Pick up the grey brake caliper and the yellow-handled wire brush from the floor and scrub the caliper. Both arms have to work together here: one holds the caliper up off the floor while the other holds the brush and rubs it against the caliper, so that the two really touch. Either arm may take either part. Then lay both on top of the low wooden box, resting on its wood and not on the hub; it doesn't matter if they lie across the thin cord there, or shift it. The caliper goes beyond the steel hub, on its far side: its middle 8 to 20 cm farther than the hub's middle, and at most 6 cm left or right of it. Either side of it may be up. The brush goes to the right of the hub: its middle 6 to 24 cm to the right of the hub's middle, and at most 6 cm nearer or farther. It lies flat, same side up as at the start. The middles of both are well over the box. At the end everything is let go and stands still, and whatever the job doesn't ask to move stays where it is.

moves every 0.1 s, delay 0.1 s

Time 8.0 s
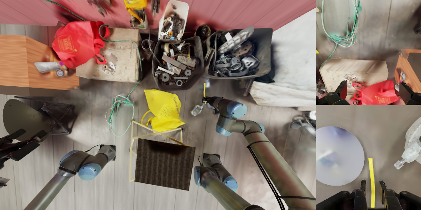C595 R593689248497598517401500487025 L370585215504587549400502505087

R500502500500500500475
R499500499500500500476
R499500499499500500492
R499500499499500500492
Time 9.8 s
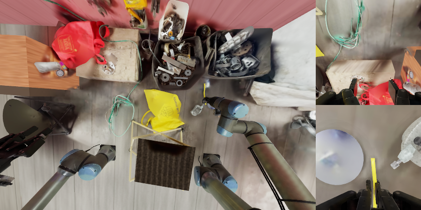C595 R593682247497599516401499487008 L382587216511587548402501520046

R487449488501489500492 L575514507499527501493
R479447479501481500492 L581515508499529502500
R474450474501476500492 L584515508499530502500
R469452468500470500492 L587513507500531501500
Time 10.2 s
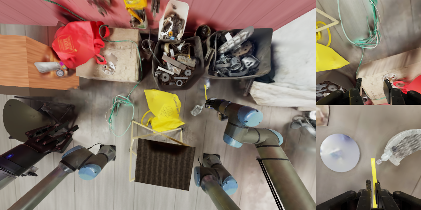C595 R586664240494598516405500467008 L410593219525588541415500553040

R467452465500467500492 L587514507500531501500
R466453464501467500492 L587514507500531501500
R466453465501468500492 L587514508500531501500
R469460469501473500492 L587514508500531501500
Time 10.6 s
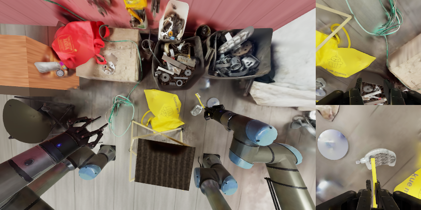C595 R574648227488598513426500433008 L442598222538588528442499581040

R472466472500477500492 L587514508500531501500
R480479480501486500492 L583514507500530501500
R486486486500492500492 L580513506500529501500
R494494494 L581513506500529501500
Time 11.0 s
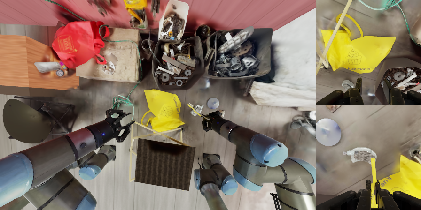C595 R567638218486598510442500418008 L472603225544589512477498597040

R497497497 L584514507500530502500
L585515507499531502500
L585515507499531502500
L585515507499531501500
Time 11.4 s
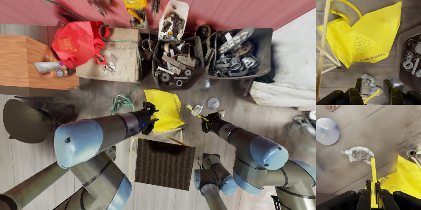C595 R566638218486599510443500418008 L503608228543590494515499599040

L586515507500531501500
L582518505500529501500
L577520503500526501500
L564525499500518501500
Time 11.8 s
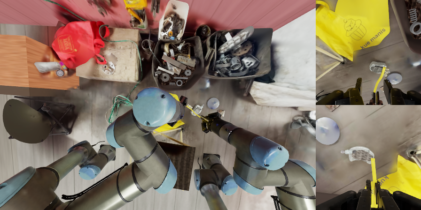C595 R566638218486599510443500418008 L533614230537590479550499587040

L554528496500512501500
L540532491500505501500
L534533490
L522526492
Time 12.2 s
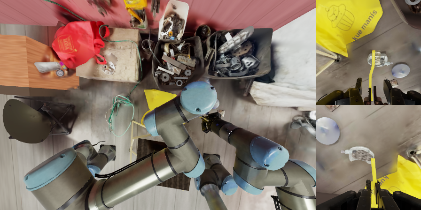C595 R566638218486599510443500418008 L550625228534591476559500581040

L516519495
L507508498
L504504499
hold
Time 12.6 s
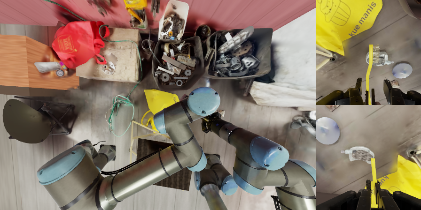C595 R566638218486599510443500418008 L554630227534591475559500581040

hold
L501503499500501500490
L501506498500501500490
L502513496500500499491
L503518494
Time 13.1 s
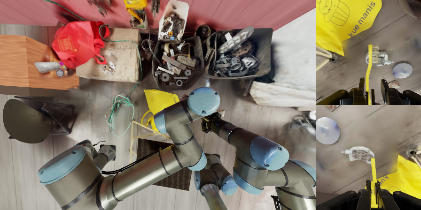C595 R566638218486598510443500418008 L554632226534591476559500581029

L504520492
L504518492
L503516493
L502512495
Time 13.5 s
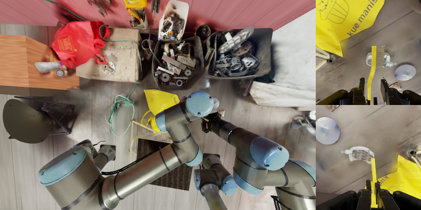C595 R566638218486598510443500418008 L556638224535590476559499581030

L501506498499501500470
L500504499499501500470
L499501500499501500471
L499500500500500500486
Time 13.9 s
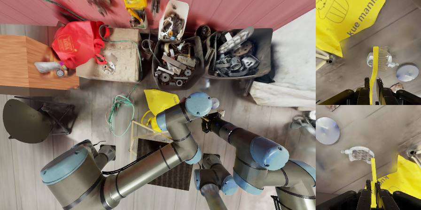C595 R566638218486598510443500418008 L556640223535590475559500580009

L499500500500500500491
L499500500500500500491
L499500500500500501491
hold
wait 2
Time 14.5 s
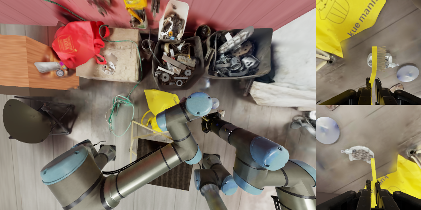C595 R566638218486598510443500418008 L556640223534590475559500580009

hold
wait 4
R501501500500500500527
R501501500500500500527
R501500500500500500527
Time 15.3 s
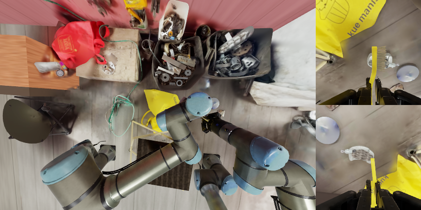C595 R566638218486598510443500418020 L556640223534591475559500580009

R500500499500500500515
hold
hold
hold
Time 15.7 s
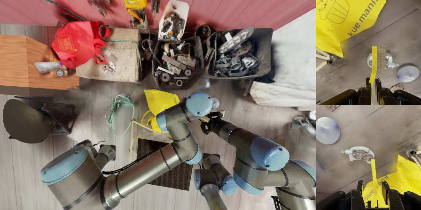C595 R566638218486598510443500418035 L556640224534591475559500580009

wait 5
R503500498 L495499504
R506500495 L489497509
R511502492500497501500 L477494516500501499491
R513504491500495502500 L469490520500503499491
R514508494499487505540 L463489517500508499491
R513511497499482507540 L463489513500512499491
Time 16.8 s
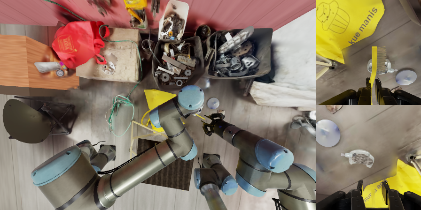C595 R570639215483598509448499414036 L546638230534590474562500578009

R510516503498473510540 L464490502500518498491
R507519506498468511533 L466490497501521498491
R505520510498464512520 L467490491501524498491
R505520510498465513508 L467490492501525498491
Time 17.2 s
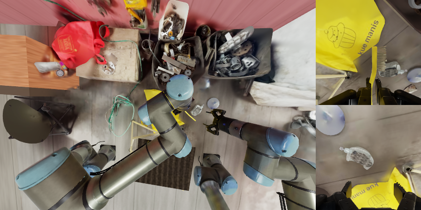C595 R573645217469595497485492401082 L534635230528590467580498560009

R505520510498467512500 L468491491501524498491
R505519510498468512500 L470490492501523497491
R505518510498468511500 L471490492501522498491
R505518510498468512500 L470492493500522498491
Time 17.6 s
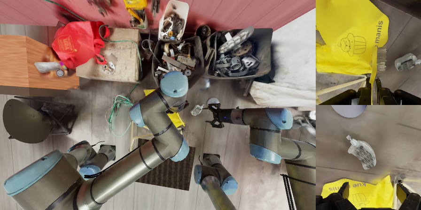C595 R575652220459589479528491404082 L522632227519590460594495534009

R505519509498467512500 L469491493501523498491
R506520509498466512500 L468490493501524497491
R506519509498468511500 L470491492501522498491
R505517508499471510500 L473493493501520498491
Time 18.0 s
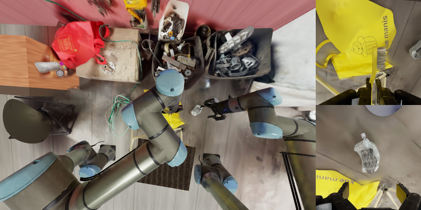C595 R577659223459582460565495425082 L512629224509590457600492505009

R503511505499481507500 L481495495501513499491
R502507503499487505500 L487496497500509499491
R501503502499495502500 L495497499500503500491
R501502501 L497498499
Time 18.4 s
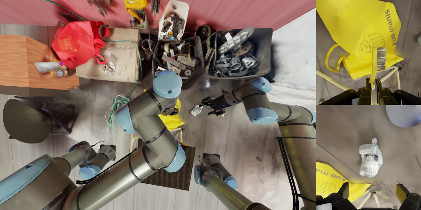C595 R578662225462579451579500439082 L506628223504590456599491491009

hold
hold
hold
hold
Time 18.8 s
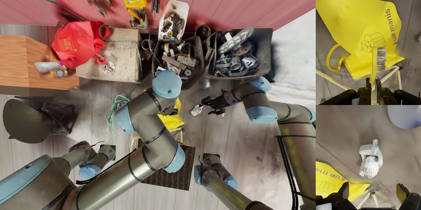C595 R578662225462579451579500439082 L506628223504590457599491492009

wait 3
R500505500
R500510500
R501518500
R501524501500499500500
R501531500
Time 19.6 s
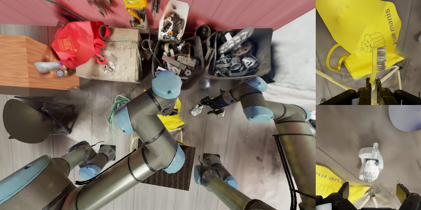C595 R578668225462579451579500439082 L506628223504590457599491492009

R500535500500498500500
R499534498
R498531498
R498524497
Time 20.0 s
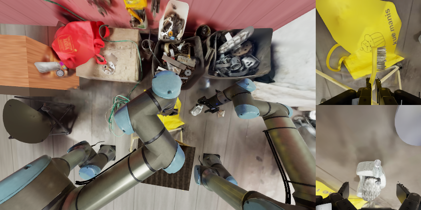C595 R578680225463579451580500440082 L506628223504590457599491492009

R498520498
R498513498
R499510499
R499504499500500500460
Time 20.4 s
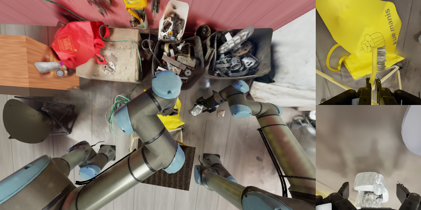C595 R578685224463579450580500440082 L506628223504590457599491492009

R499502500500500500460
R499500500500500500460
R499500500500500500460
R500500500500500500460
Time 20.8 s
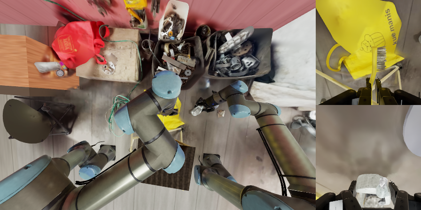C595 R578686224463579450580500440058 L506628223504590457599491492009

R500500500500500500460
R500500500500500500460
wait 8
R500495499
R500490497
R499474492
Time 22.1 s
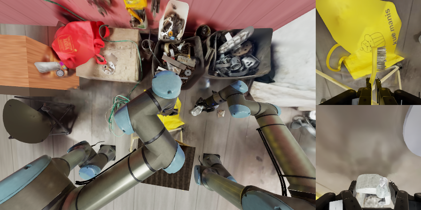C595 R578685224463579450580500440058 L506628223504590457599491492009

R499462489
R497450487
R496447488500502500490
R487447496501507500490
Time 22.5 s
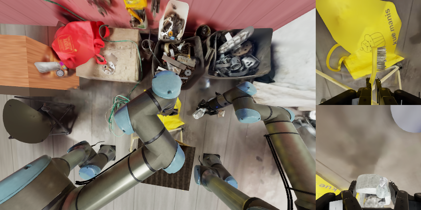C595 R577669219463579450580499440058 L506628223504590457599491492009

R479450503501512500490
R466454516501520500490
R458455523500525500490
R453458528500528501490
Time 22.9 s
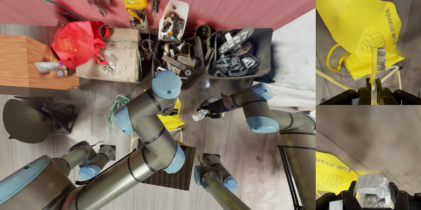C595 R566653223453579460565500424058 L506628223504590457599491492009

R453459528500527500490
R453459529501528500490
R451457530501529500490
R454462526501526501490
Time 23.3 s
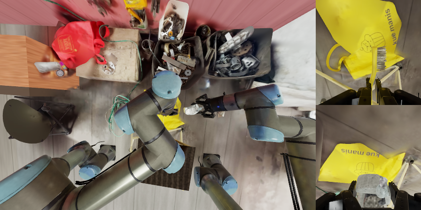C595 R549638234442579479534500406058 L506628223504590457599491492009

R457469522500522501490
R463479516500514500490
R467484512500510500490
R473491507501504500490
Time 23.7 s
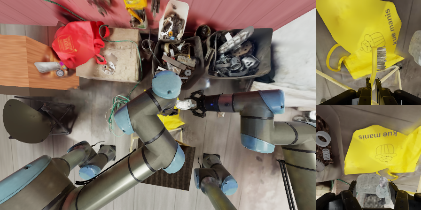C595 R535629240439579492513500401058 L506628223504590457599491492009

R477496504
R484499502
R489499502
R495499501
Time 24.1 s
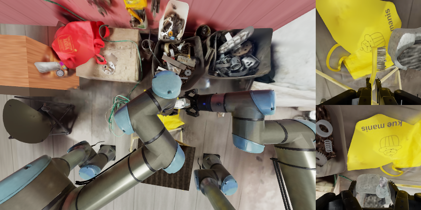C595 R528629241439579493512500401058 L506628223504590457599491492009

R497498501
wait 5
R499499500
R498500500
R498500500
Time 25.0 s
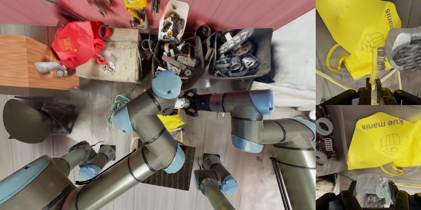C595 R527628241439579493511501401058 L506628223504590457599491492009

hold
hold
hold
R499500500
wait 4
L501500506
L501500512
L502500520
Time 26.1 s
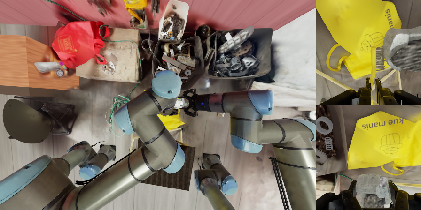C595 R527628241439579493511501401058 L506627224505590457599491492009

L501501523
L501501516
L501501507
L500502492
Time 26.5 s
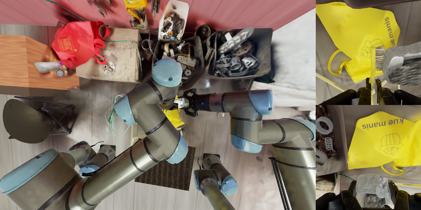C595 R527628241439579493511501401058 L507627230505590457599491492009

L500501483
L499501478
L500499482
L500500495
